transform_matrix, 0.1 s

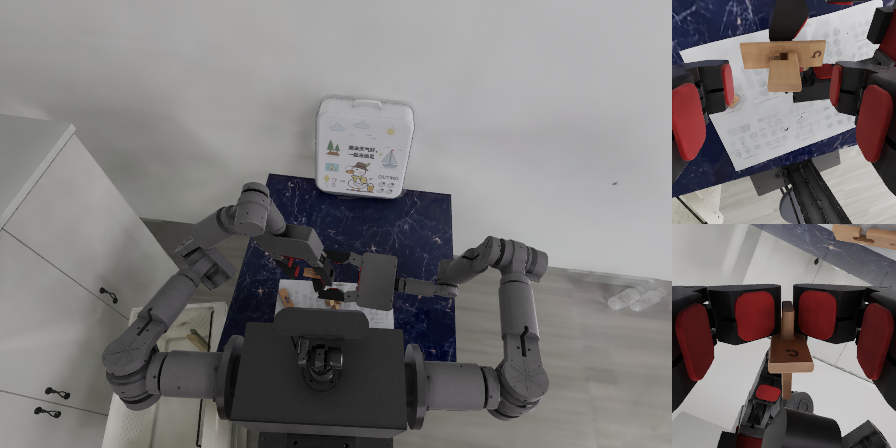R 406 69 134, 19 97 -18, -91 10 -41, 1. L 366 64 191, 0 -25 -97, -30 -92 24, 106. Camera -156 -29 1333, 54 2 -84, 4 -100 1
right matrix: 0.375 -0.908 0.187 0.406 -0.239 0.100 0.966 0.069 -0.896 -0.407 -0.179 0.134; gripper: 0.001
left matrix: 0.953 -0.304 -0.002 0.366 -0.295 -0.923 -0.248 0.064 0.073 0.237 -0.969 0.191; gripper: 0.106

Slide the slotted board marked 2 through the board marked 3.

right matrix: 0.380 -0.906 0.188 0.406 -0.242 0.099 0.965 0.069 -0.893 -0.412 -0.181 0.133; gripper: 0.000
left matrix: 0.953 -0.304 -0.003 0.354 -0.296 -0.924 -0.241 0.075 0.070 0.231 -0.970 0.220
